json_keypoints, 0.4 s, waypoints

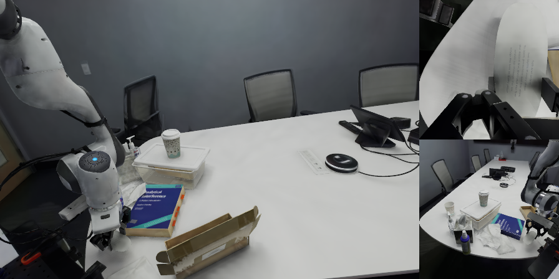R 317 27 64, -2 24 -97, 99 15 1, 56. Camera 123 -544 644, 72 52 -46, 54 -84 -11
{"arm": {"points": [319.4, -2.1, 180.4, 278.8, 21.0, 63.5, 354.3, 32.1, 64.4]}}

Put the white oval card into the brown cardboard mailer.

{"arm": {"points": [408.3, -116.1, 206.5, 378.5, -100.3, 89.8, 409.8, -81.5, 90.1]}}
